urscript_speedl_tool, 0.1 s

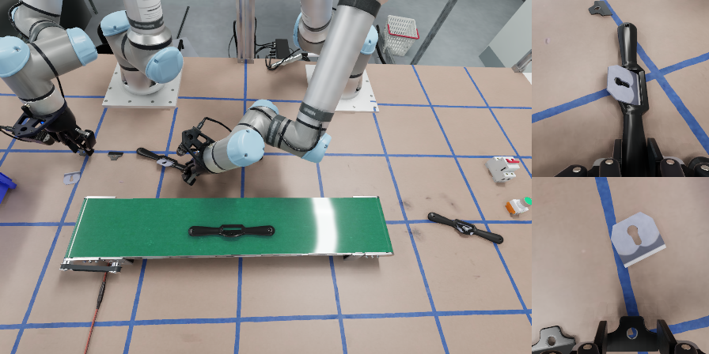R -508 671 462, -2 100 -5, -98 -1 21, 44. L -198 692 423, -62 74 26, 38 -1 92, 25. Camera 706, 5 86 50, 100 -6 0

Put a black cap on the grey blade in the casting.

speedl(in_tool([-0.052, -0.246, -0.042, -0.06, 0.57, 0.16]), a=5) # right
rq_move(245) # right
speedl(in_tool([0.000, 0.000, 0.000, 0.00, 0.00, 0.00]), a=5) # left
rq_move(255) # left
